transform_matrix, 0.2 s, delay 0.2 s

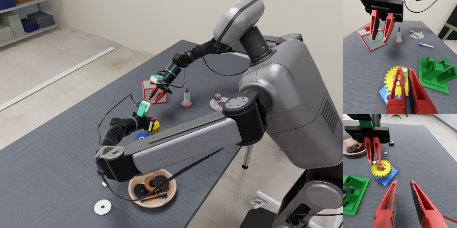R 504 -27 155, 20 79 -58, 98 -19 9, 29. L 436 73 130, -3 -91 -42, -100 4 0, 9. Camera -140 808 906, 42 -66 -63, -84 -54 0
right matrix: 0.041 0.978 0.205 0.504 0.588 -0.189 0.786 -0.027 0.807 0.088 -0.583 0.155; gripper: 0.029
left matrix: -0.015 -0.999 -0.032 0.436 -0.419 0.036 -0.907 0.073 0.908 0.000 -0.419 0.130; gripper: 0.009

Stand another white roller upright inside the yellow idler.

right matrix: 0.042 0.978 0.205 0.504 0.588 -0.190 0.786 -0.027 0.808 0.087 -0.583 0.155; gripper: 0.030
left matrix: -0.012 -1.000 -0.029 0.435 -0.420 0.032 -0.907 0.074 0.907 0.001 -0.420 0.125; gripper: 0.000
